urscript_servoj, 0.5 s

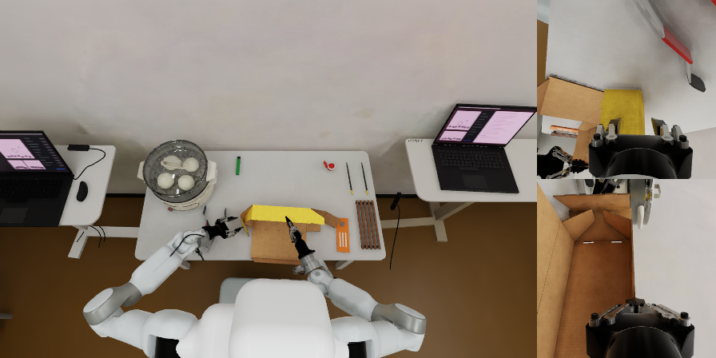R joints -54 40 -36 97 -42 -24 36, 472 -85 145, 89 45 0, 0 -1 100, 3. L joints 45 -32 20 -94 143 -6 -22, 462 135 74, 46 -68 -57, 83 56 0, 55. Camera 58 -16 1413, 43 1 -90, 3 -100 0
servoj([-0.9354, 0.6972, -0.6222, 1.6947, -0.7312, -0.4147, 0.6335]) # right
rq_move(248) # right
servoj([0.7895, -0.5650, 0.3477, -1.6401, 2.5041, -0.1005, -0.3912]) # left
rq_move(98) # left

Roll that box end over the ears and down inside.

servoj([-0.9308, 0.6988, -0.6190, 1.6904, -0.7286, -0.4118, 0.6279]) # right
rq_move(255) # right
servoj([0.7728, -0.5638, 0.3525, -1.6152, 2.5096, -0.0885, -0.4231]) # left
rq_move(101) # left
